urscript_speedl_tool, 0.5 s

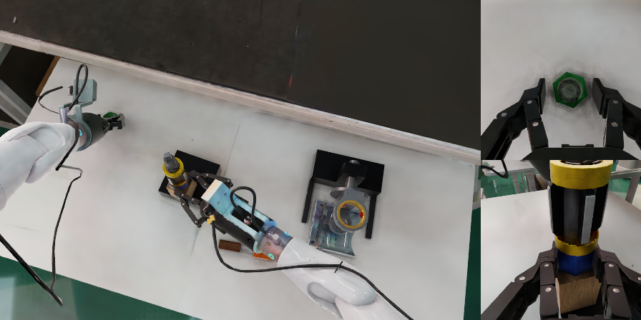R -134 810 256, -77 27 57, 60 0 80, 35. L -345 914 461, -2 82 57, 100 0 3, 53. Camera 931, 0 94 35, 100 0 0

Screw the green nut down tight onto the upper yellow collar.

speedl(in_tool([0.000, 0.000, 0.000, 0.00, 0.00, 0.00]), a=5) # right
rq_move(255) # right
speedl(in_tool([0.000, 0.000, 0.002, 0.00, 0.00, 0.00]), a=5) # left
rq_move(119) # left
